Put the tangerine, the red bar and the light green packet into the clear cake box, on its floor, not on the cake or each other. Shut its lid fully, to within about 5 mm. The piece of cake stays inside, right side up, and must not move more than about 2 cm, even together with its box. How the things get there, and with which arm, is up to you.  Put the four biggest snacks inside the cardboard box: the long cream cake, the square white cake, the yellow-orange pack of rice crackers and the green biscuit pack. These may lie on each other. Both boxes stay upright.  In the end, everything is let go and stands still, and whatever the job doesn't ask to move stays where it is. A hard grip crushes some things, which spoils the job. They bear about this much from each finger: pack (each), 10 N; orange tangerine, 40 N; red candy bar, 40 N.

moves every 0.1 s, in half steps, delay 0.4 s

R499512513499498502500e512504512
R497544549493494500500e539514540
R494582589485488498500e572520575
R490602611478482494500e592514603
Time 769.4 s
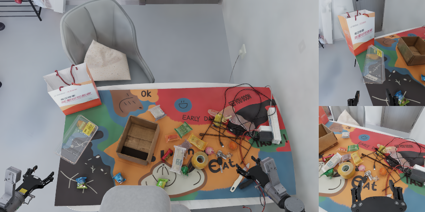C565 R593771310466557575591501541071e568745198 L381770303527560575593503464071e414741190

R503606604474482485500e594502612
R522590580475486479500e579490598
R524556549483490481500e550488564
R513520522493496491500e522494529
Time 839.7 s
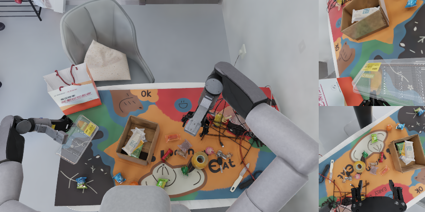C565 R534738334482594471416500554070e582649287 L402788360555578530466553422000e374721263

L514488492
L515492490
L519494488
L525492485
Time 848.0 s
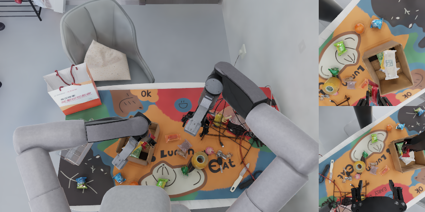C565 R534738334482594471416500554070e582649287 L491765332512598512424501566018e409679305

L468504535501474498500e482498492
L429508569499448497500e464496483
L387512596499426497500e449494472
L347516614501406498500e440492464
L308518609503394499500e433494456
L277518594502386501500e428496448
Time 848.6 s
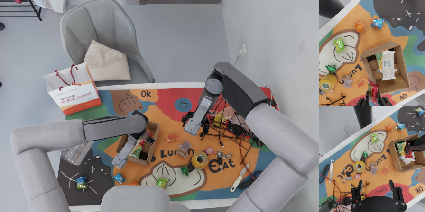C565 R534738334482594471416500554070e582649287 L487765336512598513417502556018e406678304

L259518567501384503500e430498445
L257518538500388504500e438500445
L274518506498398503500e445502444
L306518486496412502500e455504450
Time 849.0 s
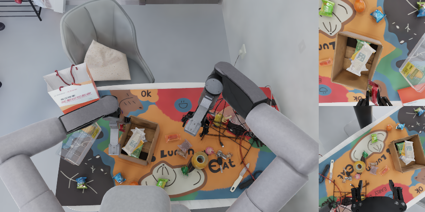C565 R534738334482594471416500554070e582649287 L455769356503598518400504492018e395677297

L352514475497434501500e467504462
L412508480499460502500e480502474
L461502491499484502500e492500490
L491500499
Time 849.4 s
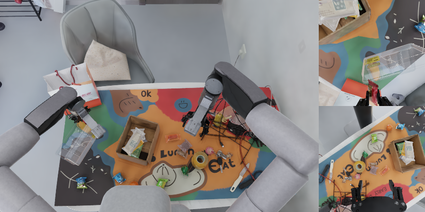C565 R534738334482594471416500554070e582649287 L410773362488598513434502425018e383677287

L496500502
L497500501
hold
hold
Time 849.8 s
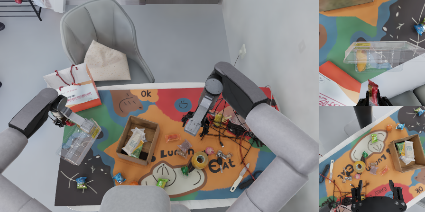C565 R534738334482594471416500554070e582649287 L394774358485598509454501411018e379678282

L502510497
L506522494
L507522492
L506524490
L507526492
L505524491
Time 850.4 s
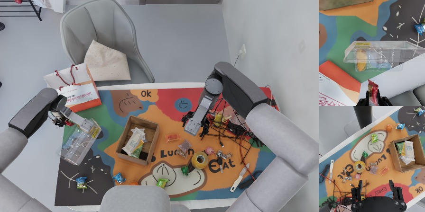C565 R534738334482594471416500554070e582649287 L395775358485598509454501411018e379678282

L507524492
L510528492
L508524491
L505524491e497518498
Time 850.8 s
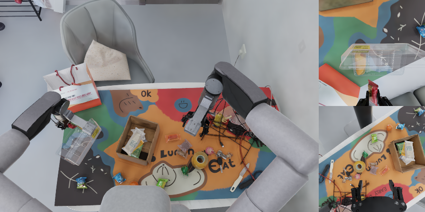C565 R534738334482594471416500554070e582649287 L396779357485598508454501411018e379679283

L507526492e496520500
L508524491
L507522492
L507524492
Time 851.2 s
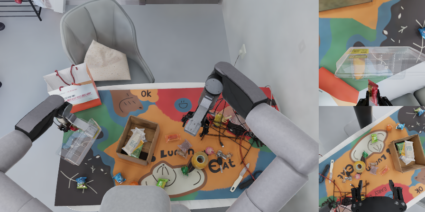C565 R534738334482594471416500554070e582649287 L397784356484598509453501411018e379681283

L507522492
L508524491
L510528492
L508524491
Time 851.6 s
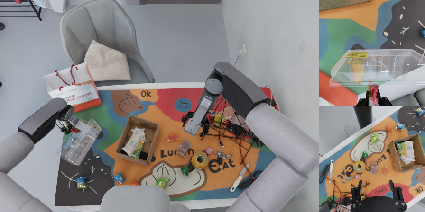C565 R534738334482594471416500554070e582649287 L398788354485598509454501411018e379684283

L507524492
L507526492e498520499
L505522491e497520498
L505524491500498500500
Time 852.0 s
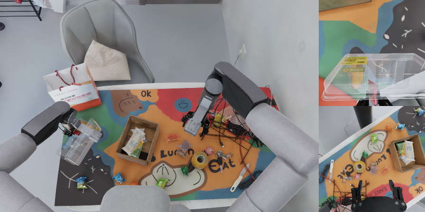C565 R534738334482594471416500554070e582649287 L400792353485598508454501411018e380685284

L504528493
L505524496
L501524498
L497528501
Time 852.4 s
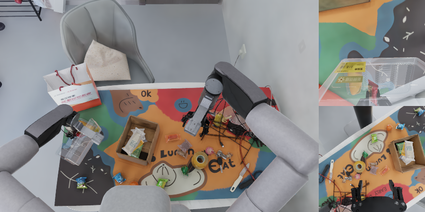C565 R534738334482594471416500554070e582649287 L401796352485598509454500411018e380688284

L497524498
L496524500
L496528502
L497524501
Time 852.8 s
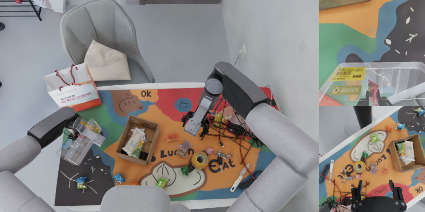C565 R534738334482594471416500554070e582649287 L402801351485598509454501411018e380690285

L498514499500500500514
L500504500500500500511e496508495
L500502500500500500508
hold
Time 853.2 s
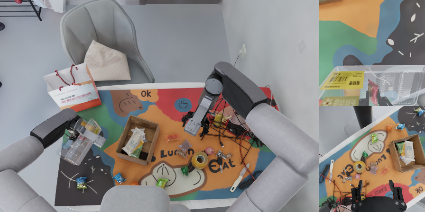C565 R534738334482594471416500554070e582649287 L401806351484598509454501411018e381692287

L496502500
hold
L499468497
L505436496
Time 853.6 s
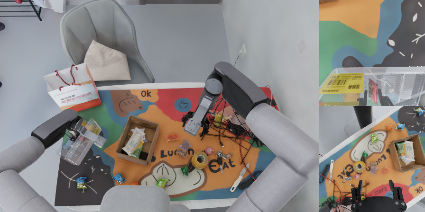C565 R534738334482594471416500554070e582649287 L401807351485598509454501411028e381694287

L504404505499508497521
L499390509498518496521
L507384511496522495514
L521386508497522494500
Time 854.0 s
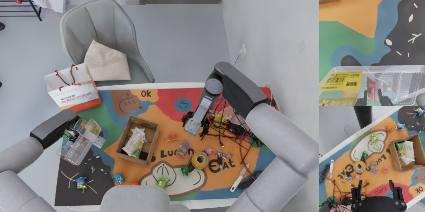C565 R534738334482594471416500554070e582649287 L401804350484598508454499411028e380692285

L553400501497524494500
L574414493494524494500e518442508
L589424487494524494500e528436519
L583426489497524498500
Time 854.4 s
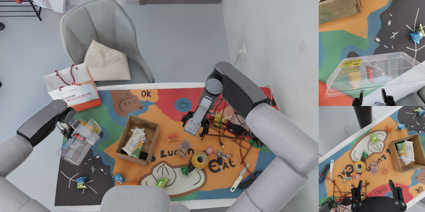C565 R534738334482594471416500554070e582649287 L402783350488599505444497417049e378684281

L585430485495524497500
L588430485493524496500
L572442489495520497500e539442516
L558454492498516496500e541440510
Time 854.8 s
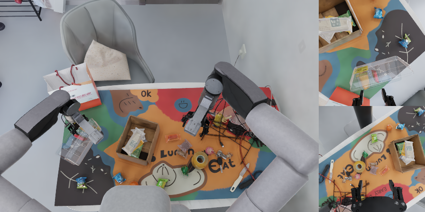C565 R534738334482594471416500554070e582649287 L416767348493600502432496427049e380674282

L524474498502508501500
L508490502
hold
hold
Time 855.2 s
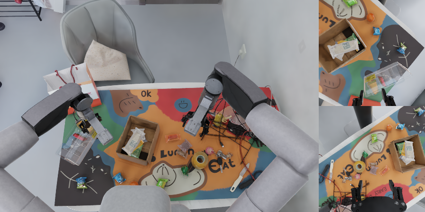C565 R534738334482594471416500554070e582649287 L433754344496600498421496439049e386666285

hold
L517510494497508501500e511502513
L564540478491530504500e536514542
L625582446483558501500e569534576
L680616400473582495500e599560596
L711628343463594488500e620588599
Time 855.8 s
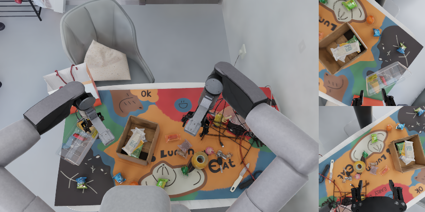C565 R534738334482594471416500554070e582649287 L434753344496600498420496440049e390663287

L718618299458596480500e629608585
L699588281460586474500e625612560
L657554298464568474500e602598535
L597524360476544481500e567564516
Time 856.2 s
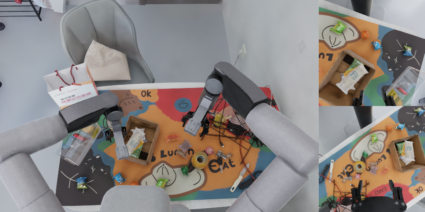C565 R534738334482594471416500554070e582649287 L466773327494599485401492489049e406673301

L542508437489518491500e529530506
L511500486
hold
hold
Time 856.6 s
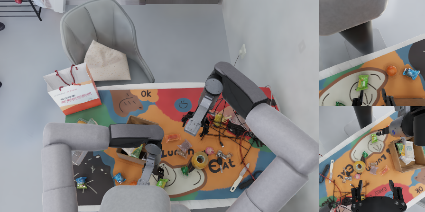C565 R534738334482594471416500554070e582649287 L496785294497594467406509534049e424689311

hold
L505510503
L508522507
L506520506e522488502
L507520504499498502500e524484503
L506522513
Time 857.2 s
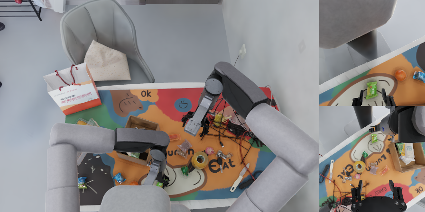C565 R534738334482594471416500554070e582649287 L499786289498593464408512538049e428692311

L506518510
L506520506498498499500
L508524507
L506522506
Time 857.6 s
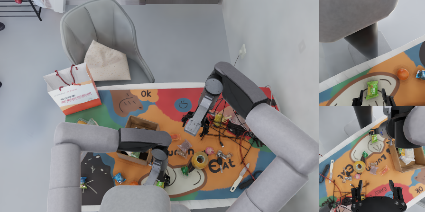C565 R534738334482594471416500554070e582649287 L501790290498593464408512538049e431692311

L507522504500498500500
L509526505e514510499
L505520503
L502522501
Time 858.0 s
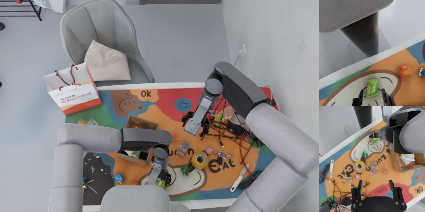C565 R534738334482594471416500554070e582649287 L502794292498593464408513537049e433694312

L502526497
L500522493
L500522493
L500528493
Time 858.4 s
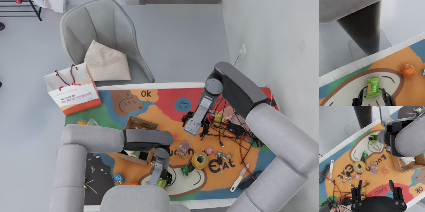C565 R534738334482594471416500554070e582649287 L504798293499593464407513536049e435696312

L500524493e496528495
L500522493500498500495e495530497
L501526494500498500495
L500522496500498500495
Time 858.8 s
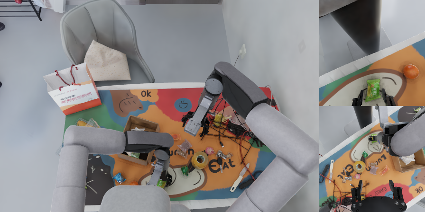C565 R534738334482594471416500554070e582649287 L504803292499593464408513536049e436700311

L499510497500498500495
L500502500500500500495
L500502500500500500495
L500502500500500500495
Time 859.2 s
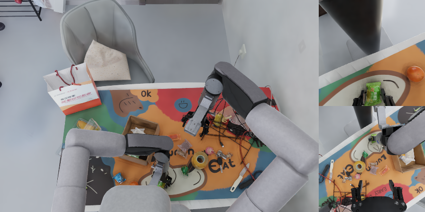C565 R534738334482594471416500554070e582649287 L504807291499593464407513536045e436704311

L500502500500500500495
L500500500500500500495
L500500500500500500495
L500500500500500500495
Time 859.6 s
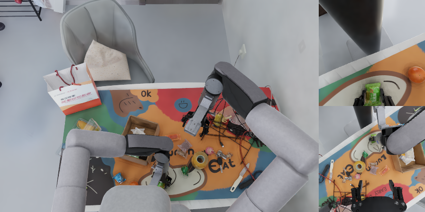C565 R534738334482594471416500554070e582649287 L504808291499593464407513535038e436705311

L500500500500500500495
L500500500500500500495
L500500500500500500495
hold
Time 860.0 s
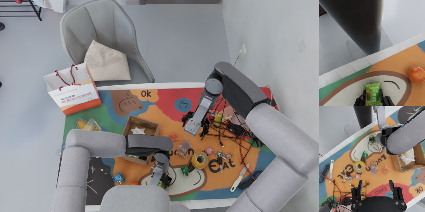C565 R534738334482594471416500554070e582649287 L504808291499593464407513535034e436705311

hold
hold
L500500500500500500508
hold
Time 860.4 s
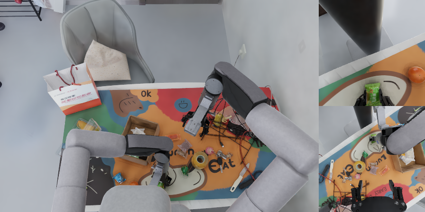C565 R534738334482594471416500554070e582649287 L504808291499593464407513535030e436705311

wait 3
L497470501
L494438499
L472416504500490500500
L449412507502480501500
L433418528501474503500
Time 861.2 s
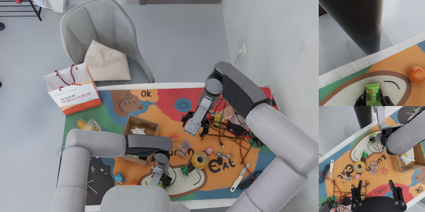C565 R534738334482594471416500554070e582649287 L503807291499593463407513535030e435703311

L432422541501476503500
L432430560502474501500e430420477
L436434565502474501500e440418472
L431436570503476502500
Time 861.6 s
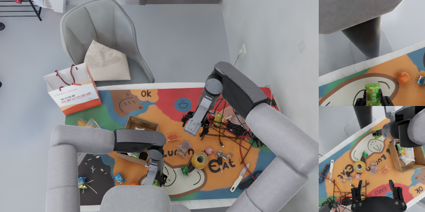C565 R534738334482594471416500554070e582649287 L495790291502593462404512525030e423691310

L433436567502476501500
L434436565501474503500e457440463
L434438568501474503500e469434463
L432436571503476502500
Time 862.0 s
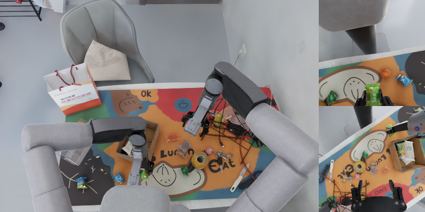C565 R534738334482594471416500554070e582649287 L484778301507593463401511509030e411680306

L431436570503474502500
L434436568502474501500
L435438566502476501500e487458471
L447450555502480501500e499460478
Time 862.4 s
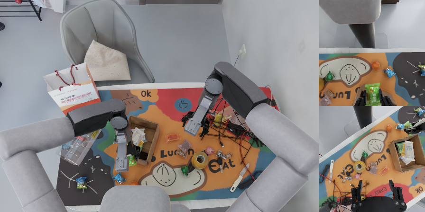C565 R534738334482594471416500554070e582649287 L471766313512592464401510492030e403669299

L455460545502484504500
L477478523501492503500
L492492509
hold
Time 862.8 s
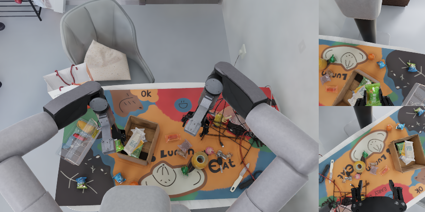C565 R534738334482594471416500554070e582649287 L458754326518593466403510476030e398663294

hold
L484504516501490498500e489508496
L433524554500462496500e465528489
L360558587499430497500e439552478
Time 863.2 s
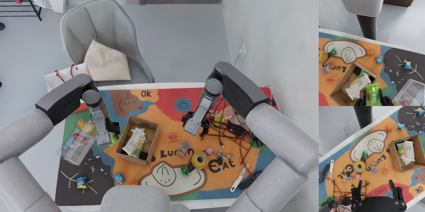C565 R534738334482594471416500554070e582649287 L454751330518593468405508471030e397661292

L288588588497410501500e424570464
L248602558496406507500e424572455
L258596517494418510500e437562453
L332568494495446509500e461542468
L425532493498476503500e483518485
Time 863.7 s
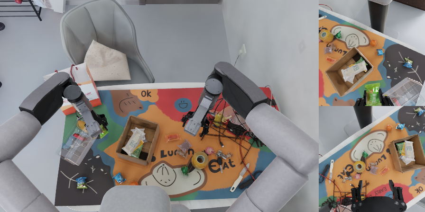C565 R534738334482594471416500554070e582649287 L436757342529593476419510442030e390667289

L483508497500494500500
hold
hold
hold
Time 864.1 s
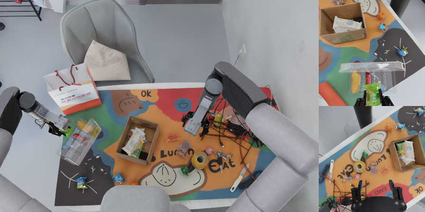C565 R534738334482594471416500554070e582649287 L397773346532594488454505411030e379677282

hold
L502510497
L504522493
L503522490
L502524489e487530490
L502528489e484536488
L505522491
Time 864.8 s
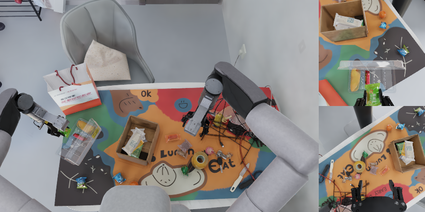C565 R534738334482594471416500554070e582649287 L396774346533594490456506411030e379678281

L507522492
L504526493
L503522490e494522494
L502522489e492524493
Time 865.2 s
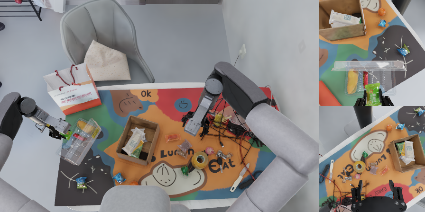C565 R534738334482594471416500554070e582649287 L396779344532594489455505411030e377682280

L505526491
L505522491
L503522490
L503526490
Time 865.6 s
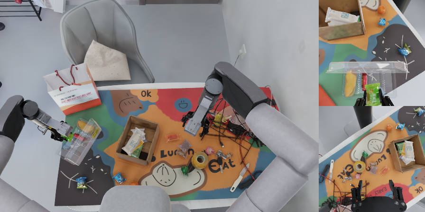C565 R534738334482594471416500554070e582649287 L396783343532594489455505411030e376685279

L502524489
L502524489
L503528490
L502524489e498520499
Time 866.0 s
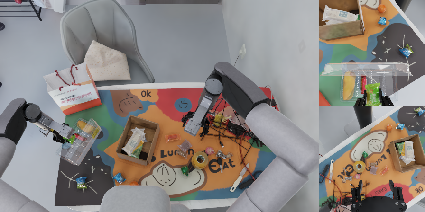C565 R534738334482594471416500554070e582649287 L397787342533594490456506411030e376687279

L503524490e498520499
L505526491
L502522492
L502522492497500501500
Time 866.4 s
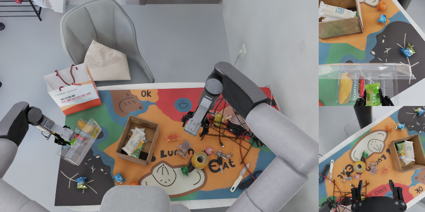C565 R534738334482594471416500554070e582649287 L398792341532594490456505411030e376689279

L504526493
L503522495
L503524495
L505528496
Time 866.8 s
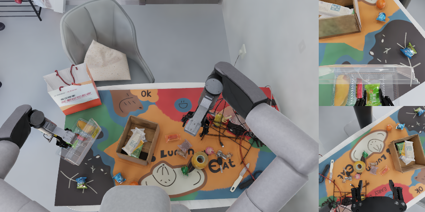C565 R534738334482594471416500554070e582649287 L398796339533594489456505411030e375691279

L503524495
L503524495
L505528496e502522501
L505524496e500520500
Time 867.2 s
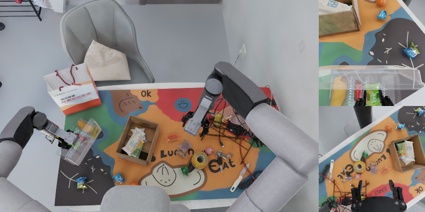C565 R534738334482594471416500554070e582649287 L399801339533594489456505410030e376693280

L504510498500498500514
L498502499499500502511
L500500500500500500507
hold
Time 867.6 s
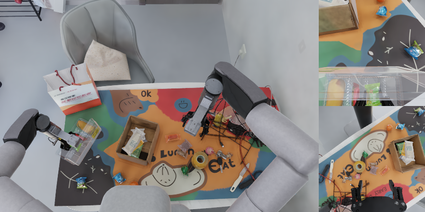C565 R534738334482594471416500554070e582649287 L400805338532594489455505411030e377696281

hold
hold
L495472501
L487444502
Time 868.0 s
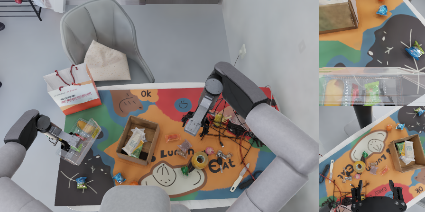C565 R534738334482594471416500554070e582649287 L400806338532594488456504410041e377696281

L480414498501502498517
L478402487499504497517
L483398478499504497512
L487398474499504497500
L513406466500504496500
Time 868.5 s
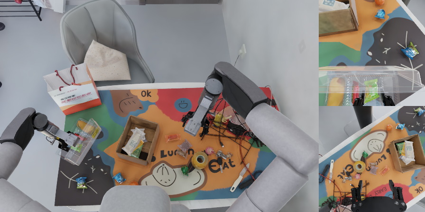C565 R534738334482594471416500554070e582649287 L398799337532594487455503411043e375694278

L536414463502506497500
L559424458500506496500e487464455
L567432458499506497500
L554448464
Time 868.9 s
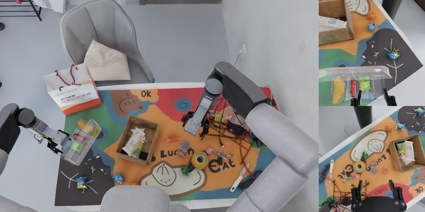C565 R534738334482594471416500554070e582649287 L395780331533593484452502412057e370687269

L541458473500504500500
L523476485
L506490497
hold
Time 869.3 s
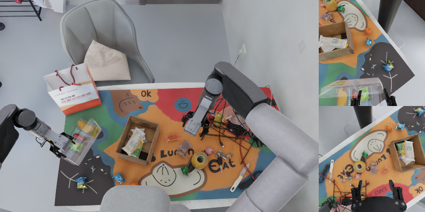C565 R534738334482594471416500554070e582649287 L406766323534592482449502414058e368681260

hold
hold
L511508497e502500508
L541532497496504502500e509498528
